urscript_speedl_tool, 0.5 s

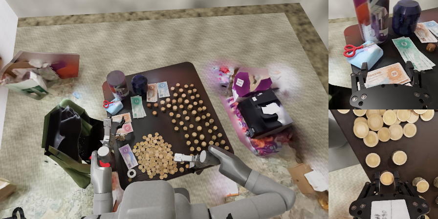R 131 1213 268, -33 94 6, 14 -1 99, 24. L -298 1128 540, 8 24 97, 100 0 -8, 70. Camera 1238, -1 88 47, 100 1 0

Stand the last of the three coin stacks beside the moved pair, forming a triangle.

speedl(in_tool([-0.001, 0.000, 0.002, 0.00, 0.00, 0.01]), a=5) # right
rq_move(125) # right
speedl(in_tool([0.000, 0.000, 0.000, 0.00, 0.00, 0.00]), a=5) # left
rq_move(0) # left
